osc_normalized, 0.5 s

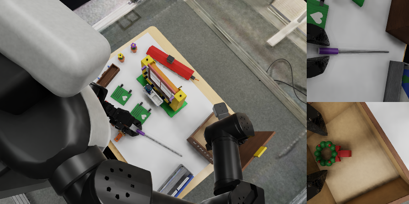R 388 -364 91, -4 -13 -99, 92 -39 1, 75. L 149 -80 19, 24 -59 -78, -93 -38 0, 22. Camera 117 -236 1142, 15 19 -97, 78 -62 0

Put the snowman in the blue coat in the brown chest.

[-0.004, 0.036, 0.421, 0.101, -0.079, -0.062, -0.15, 0.018, 0.106, 0.248, 0.000, 0.000, 0.000, 0.54]
